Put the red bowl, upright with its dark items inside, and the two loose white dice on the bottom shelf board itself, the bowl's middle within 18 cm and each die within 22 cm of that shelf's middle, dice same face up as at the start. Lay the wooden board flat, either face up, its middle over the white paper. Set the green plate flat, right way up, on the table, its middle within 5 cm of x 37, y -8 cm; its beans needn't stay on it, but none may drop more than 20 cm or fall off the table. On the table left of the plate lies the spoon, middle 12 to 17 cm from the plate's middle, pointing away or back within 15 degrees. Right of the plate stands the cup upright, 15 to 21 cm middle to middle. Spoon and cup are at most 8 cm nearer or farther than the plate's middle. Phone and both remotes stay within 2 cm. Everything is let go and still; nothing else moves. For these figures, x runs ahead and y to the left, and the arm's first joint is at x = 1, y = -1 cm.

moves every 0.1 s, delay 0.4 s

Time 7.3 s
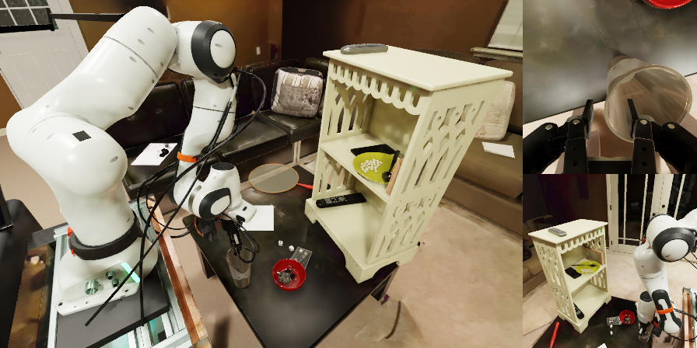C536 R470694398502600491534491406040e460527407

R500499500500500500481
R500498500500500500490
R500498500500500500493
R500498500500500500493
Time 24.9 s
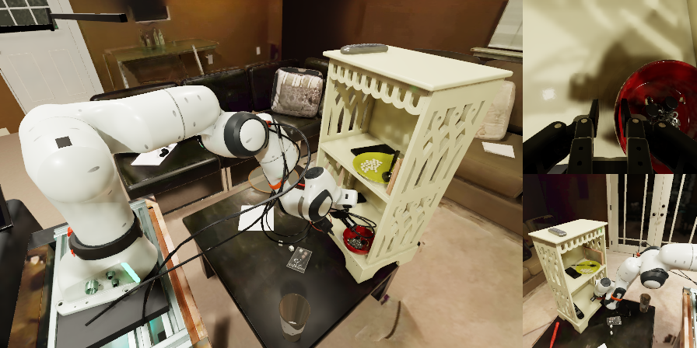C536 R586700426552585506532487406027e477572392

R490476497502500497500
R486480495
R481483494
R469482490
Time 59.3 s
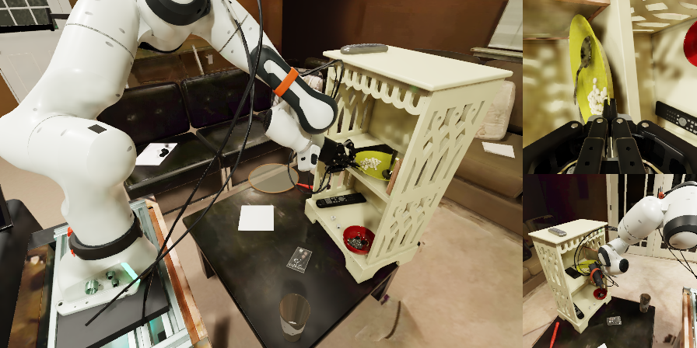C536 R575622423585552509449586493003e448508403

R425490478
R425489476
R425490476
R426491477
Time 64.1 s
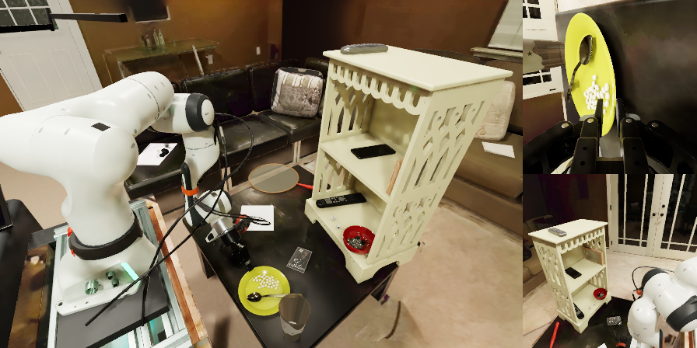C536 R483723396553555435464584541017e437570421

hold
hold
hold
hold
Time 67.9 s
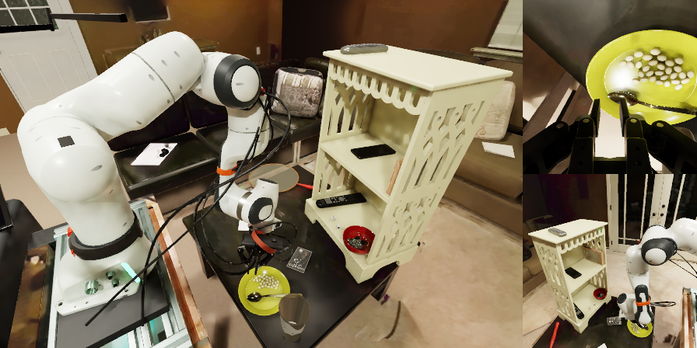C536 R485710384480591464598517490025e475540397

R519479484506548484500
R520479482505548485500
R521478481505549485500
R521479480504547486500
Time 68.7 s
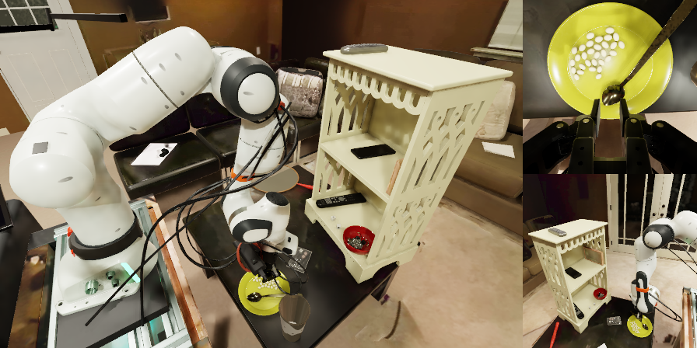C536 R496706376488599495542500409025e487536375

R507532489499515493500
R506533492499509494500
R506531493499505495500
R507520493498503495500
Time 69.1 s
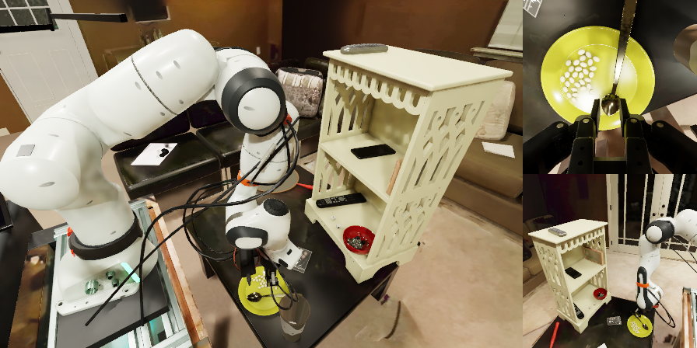C536 R500705372494600501512501401025e490537367

R508510492498503495500
R509502492498502495500
R508499492498502496500
R507497492498501496500
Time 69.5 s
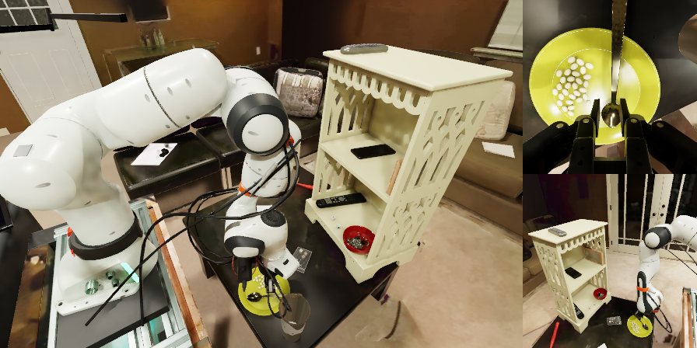C536 R499715372496600501503502400025e492545365

R506497492498501496500
R504498493498500497500
R501498494
R499499495
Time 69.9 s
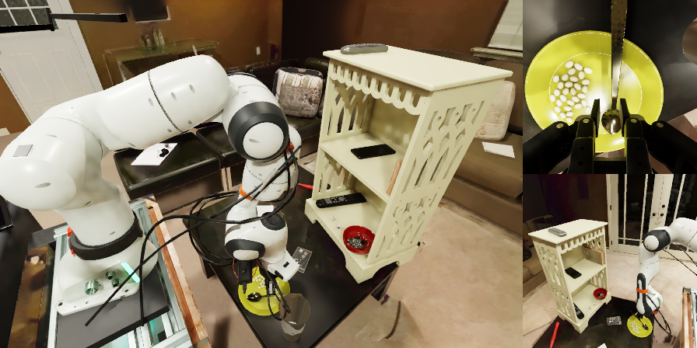C536 R500716372496600501502501400025e492548365

R499499497
R499499498
R499499498
R499499499
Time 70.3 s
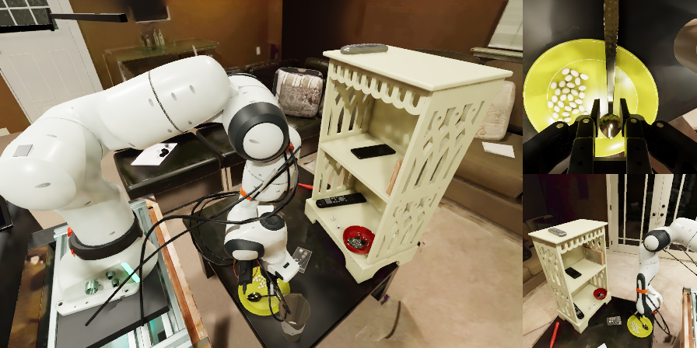C536 R502716370499600500500500400025e492548365

R500499499
hold
hold
hold
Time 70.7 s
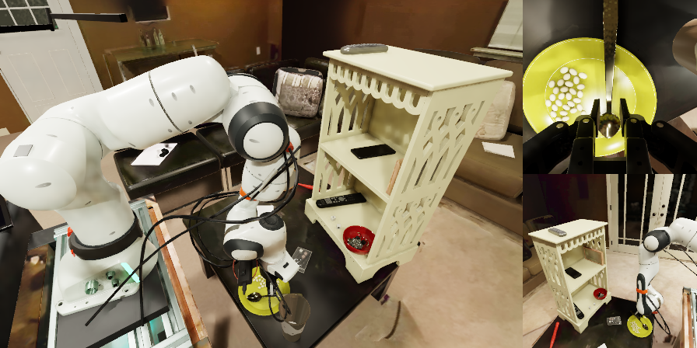C536 R502716370499600500502500400025e492548366

hold
R500505500
R501511500501499500500
R501520501501498500500
R502529501501497500500
R503531502501497500500
R503531502501497500500
R504523502
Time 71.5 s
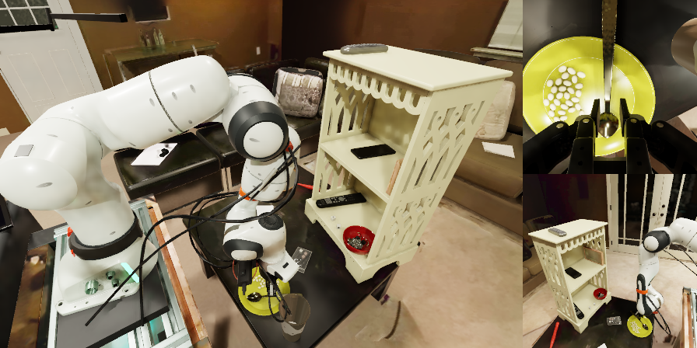C536 R501716370499600499502499400025e492549366

R504517502
R504511503
R504508503
R503507503501498500475
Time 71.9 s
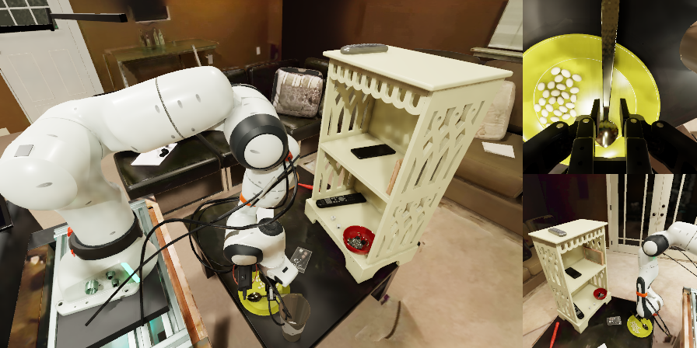C536 R501722369499600499504499400025e492554366

R502507503501499500475
R501506502501499500478
R500505501500500500487
R500504501500500500491
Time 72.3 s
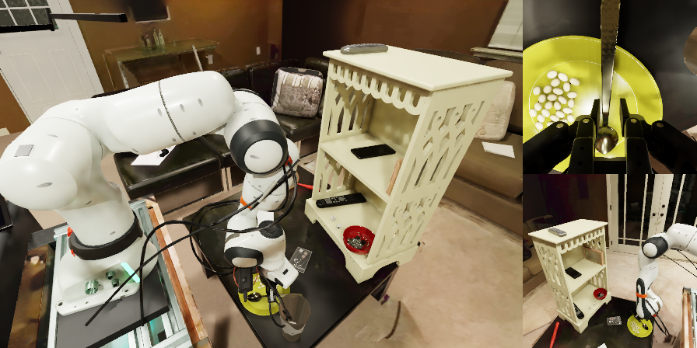C536 R501724369499600499505499400023e492556366

R500504501500501500491
R500498501500501500491
R500492501
R500480501
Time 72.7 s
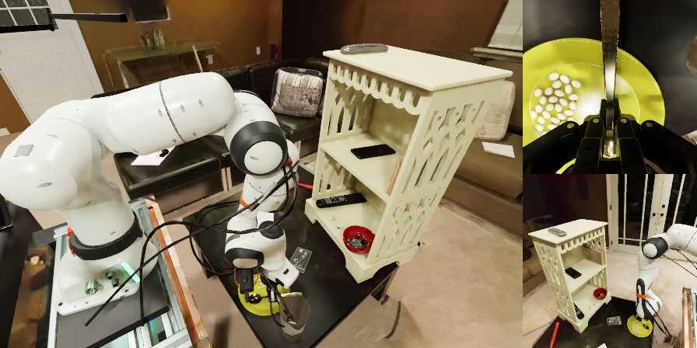C536 R502725370500600500506500400009e492557366

R500468501
R500463500
R498461500
R496467500
R494474499
R493479499
R493483499
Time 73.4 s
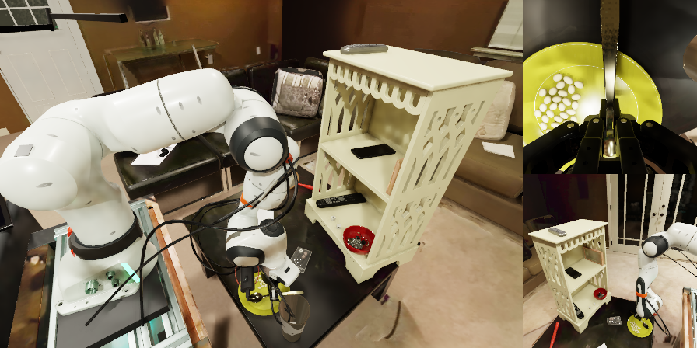C536 R503722370500600500507500400009e492555366

R494484500
R495484500
R496485500
R497488501
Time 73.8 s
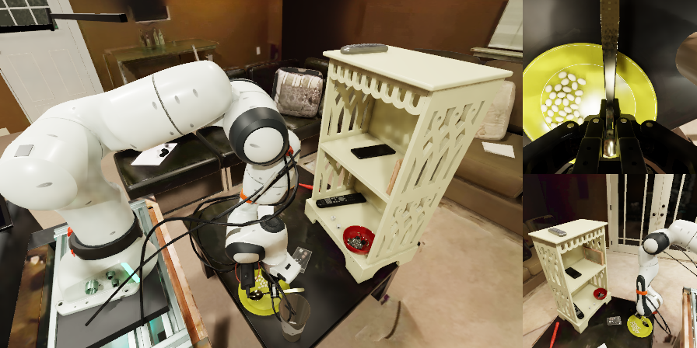C536 R503718370500600500507500400009e492551366

R497493501
R498498501
R498501501
R499503501
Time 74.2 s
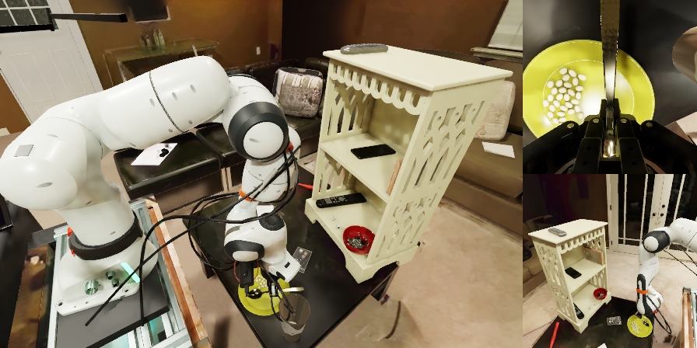C536 R503716370500600500506500400009e492548366

R500503501
R501503500
R501503500
R501503500
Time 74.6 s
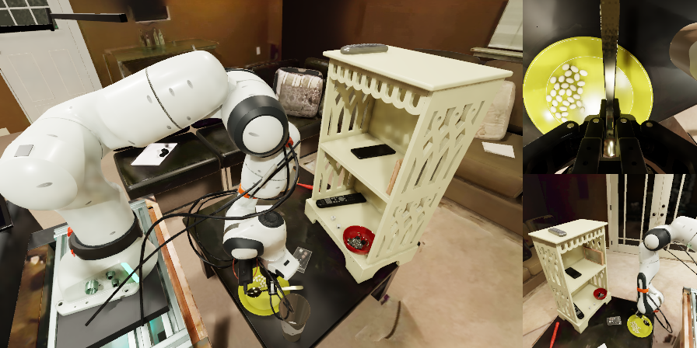C536 R502714370500600500506500400009e491546367

R501503500
R501503500
R501503500
R497503505500498500491
R494503510500496501491
R483502523500490502491
R474502535499485502491
R462501548499479503491
R454499555498475504491
R450498556498473504491
R451497555497473504491
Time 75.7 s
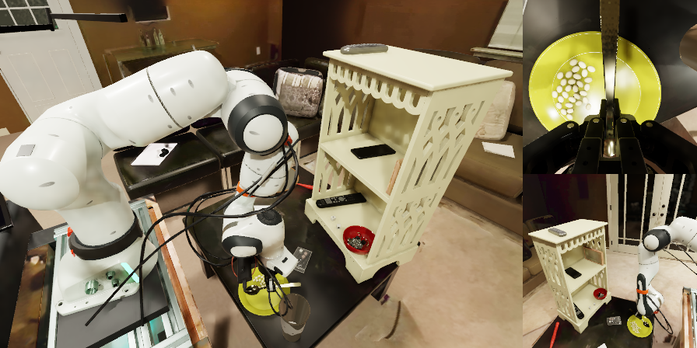C536 R499714375499600500511500401009e489546372

R457496547497476504491
R464496539498478504491
R477503527498483503491
R487511518499487502491
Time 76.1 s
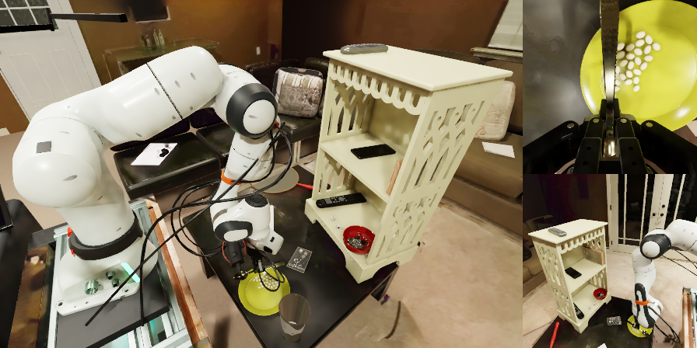C536 R485715395495600498535500406009e482547388

R497524507499491501491
R503537500499494501491
R505539495499496500491
R506536494499497500491
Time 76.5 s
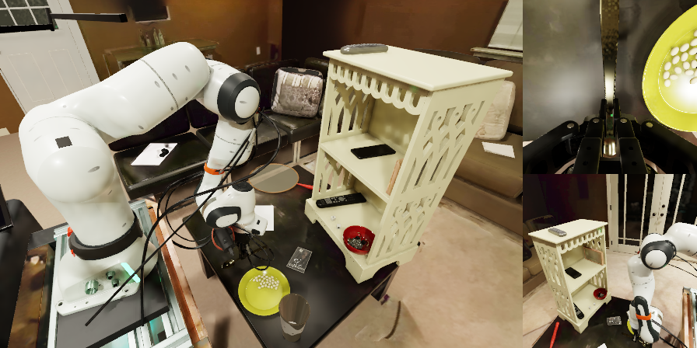C536 R473715407493600496550500414009e473548400

R505525496500497500491
R505514498500497500491
R506507499500496500491
R506503499500496500491
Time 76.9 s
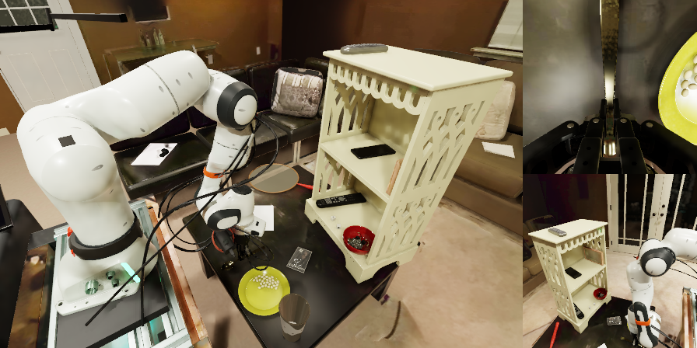C536 R473722408492600495552500415009e471553402

R505503499500497500523
R505503499500497500523
R505503498500497500522
R502503498500498500514
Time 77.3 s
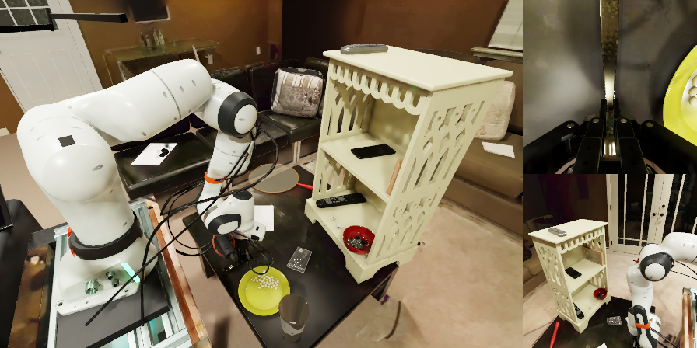C536 R473726407492600495552500415009e471557402

R500496498500499500505
R498489499
R498471499
R498454499
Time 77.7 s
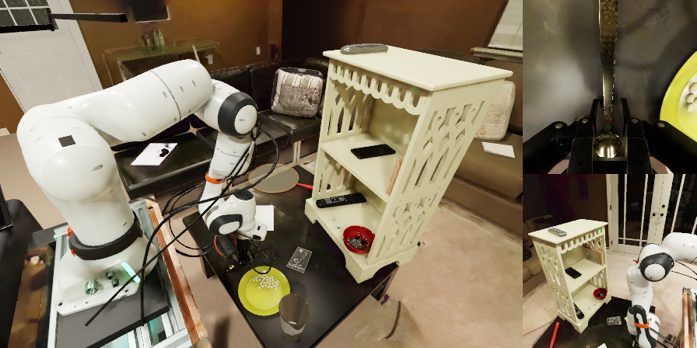C536 R474727408493600495554500416029e471558402

R498443499
R497437498
R495445497
R493455495
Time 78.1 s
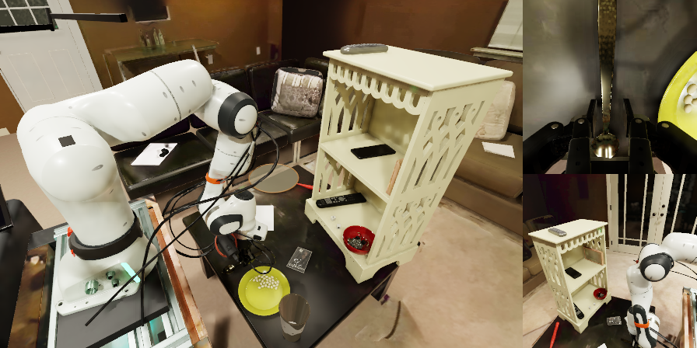C536 R475726407493600495555500417032e471556402

R491468495
R491478495
R492484496
R492487497
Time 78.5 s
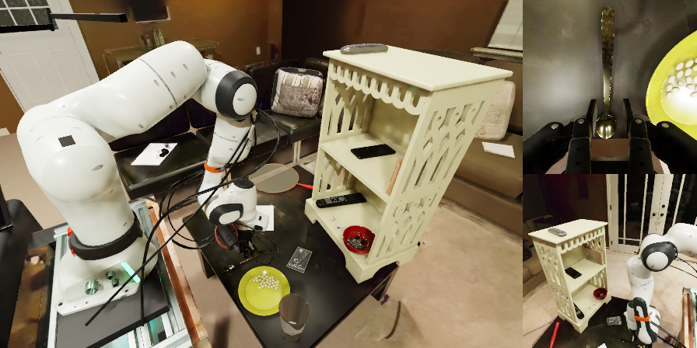C536 R476714408494600496556500417032e471545402

R493488498
R494489499
R496491500
R498494500
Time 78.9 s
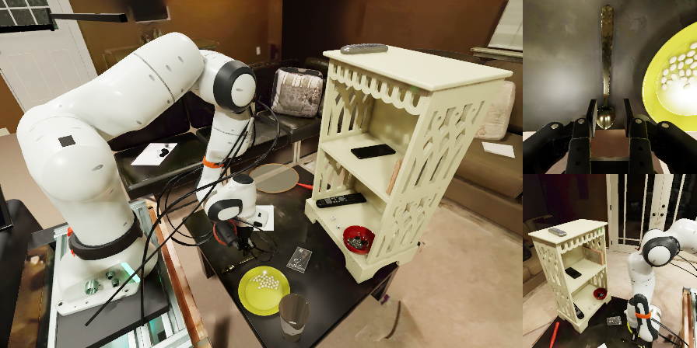C536 R476710407493600495556500417032e471541401

R500498500
hold
R501502500
R501503500
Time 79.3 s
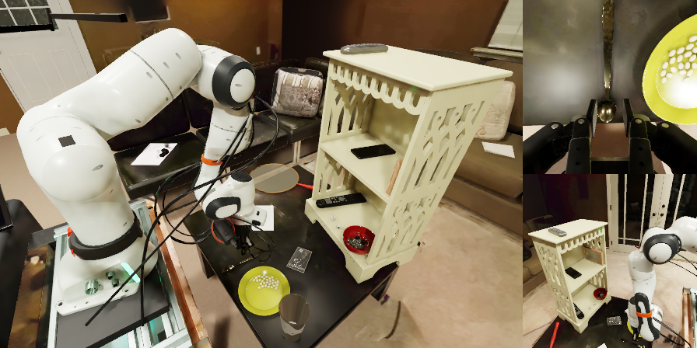C536 R474707407493600495555500417032e470538401

R501503500
R501503500
R501503500
R501503500
R501503500
R501503500
R501502501e501502500
R503501504e500501500
R506499508501499500500e500498499
R510496512e500495498
R514492516502498500500e500491498
R517487519502497500500e500487496
R521482521502496499500e499482495
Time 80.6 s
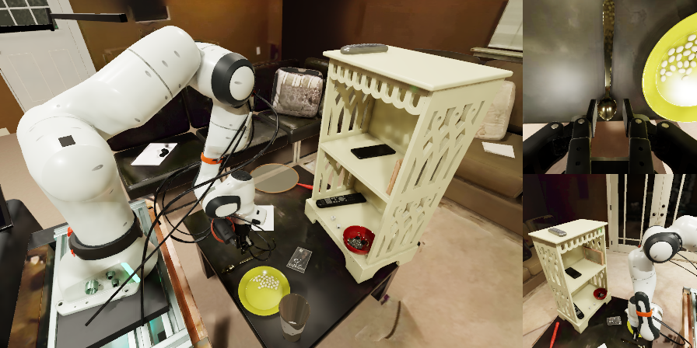C536 R474707408493600495555500416032e470537401

R524477522502496499500e498477494
R526473521501496498500e497474493
R528469520500495498500e496472492
R530466517499494497500e496470492
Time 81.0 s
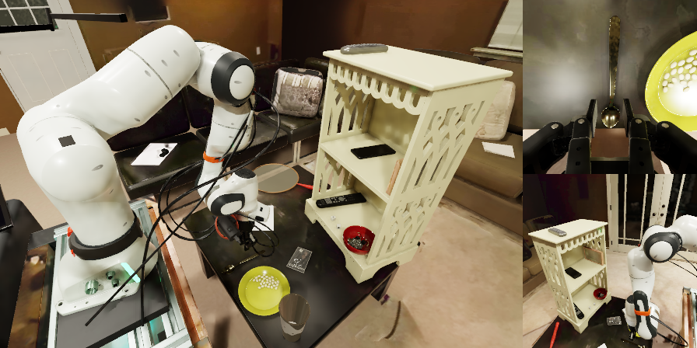C536 R478706412493600497557502418032e470536401

R533463514497494495500e495469491
R536461511496494494500e494468490
R540459506495495492500e492467490
R543456503494495490500e491467490
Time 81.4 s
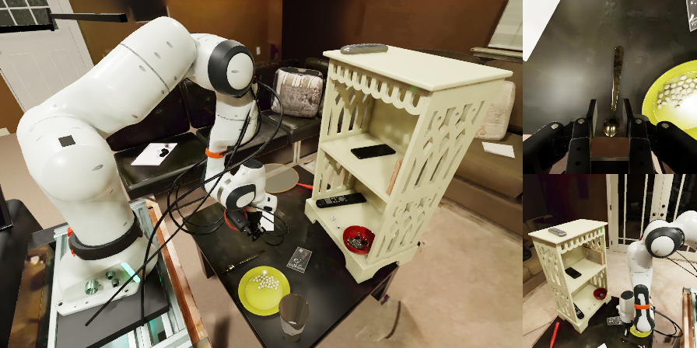C536 R486700419495600499560502420032e470531399

R546453499494495488500e490467489
R550451495493495486500e489466488
R554448491492495484500e488466488
R557445488492495482500e487467488
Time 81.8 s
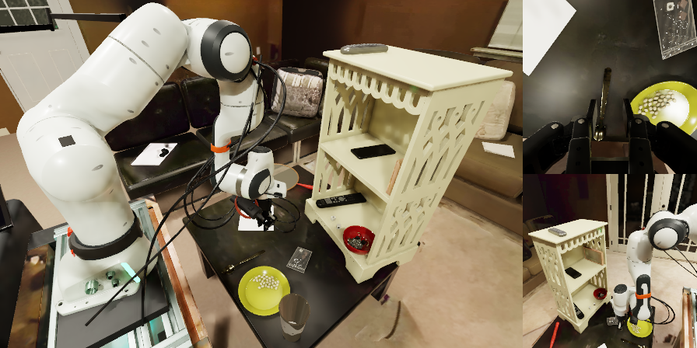C536 R499689422502600495566495425032e469522396

R561441486492496480500e486467487
R564438484492497478500e485468487
R566434483493497476500e484469486
R567431483494497475500e484470486
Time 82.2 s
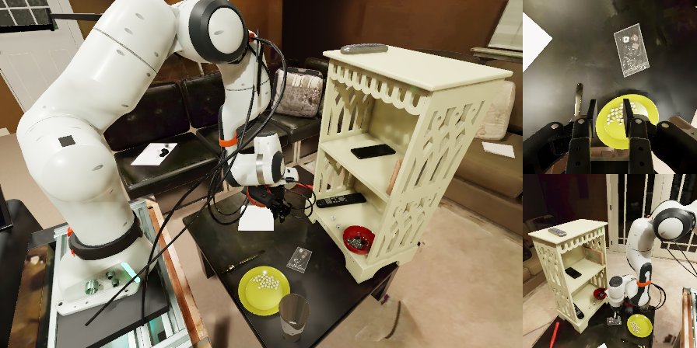C536 R516676420517598488568480429032e467514392

R567428483495497474500e483471486
R566425483496498474500e483472486
R564423484497498473500e483474486
R560422486498497473500e483475486
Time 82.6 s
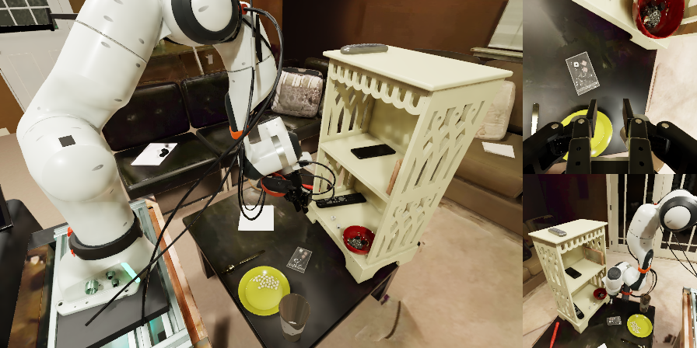C536 R535660414536592482564462433032e465507388

R556422487499497474500e484477486
R551424489500496476500e484479487
R546426491501496477500e485481487
R540430493501496478500e486483488
